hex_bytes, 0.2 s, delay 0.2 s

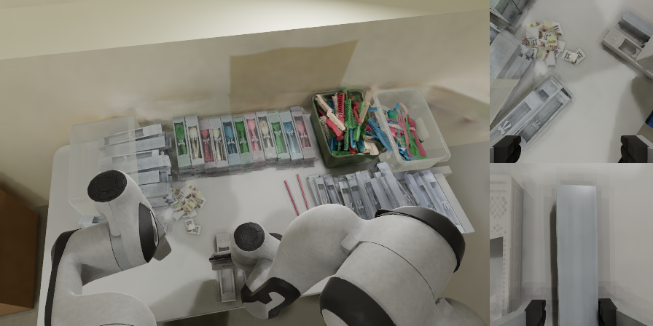R 27 1043 214, 0 100 0, 99 0 15, 39. L -232 849 252, 0 100 1, 68 0 -73, 77. Camera 1062, 2 88 47, 100 -2 0

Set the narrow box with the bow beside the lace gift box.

8008008008008008007E6800800800800800800002
